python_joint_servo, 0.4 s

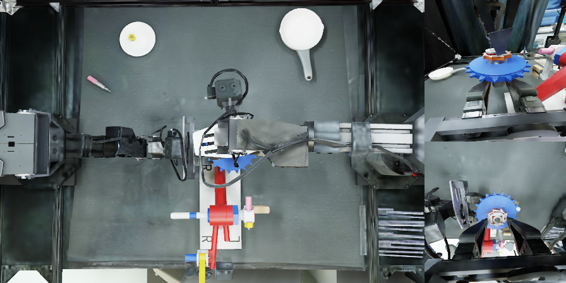R joints -3 14 -10 0 86 81, 9 -40 180, 1 -2 -100, 12 -99 2, 44. L joints 1 26 44 0 -72 0, 7 -35 105, 0 -100 0, -100 0 0, 28. Camera -21 -3 832, 6 1 -100, 0 -100 -1
right.servo_j([-0.049, 0.245, -0.170, 0.003, 1.493, 1.415])
right.gripper.move(0.044)
left.servo_j([0.022, 0.448, 0.774, 0.005, -1.252, -0.001])
left.gripper.move(0.028)

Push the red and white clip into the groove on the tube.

right.servo_j([0.072, 0.130, -0.196, -0.143, 1.561, 1.449])
right.gripper.move(0.046)
left.gripper.move(0.000)
